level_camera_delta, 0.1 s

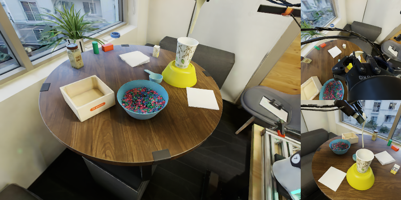R 174 61 567, 0 66 75, 100 1 -1, 36. Camera 396, 6 68 73, 100 -9 0

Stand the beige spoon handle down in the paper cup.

R502520499500500500464
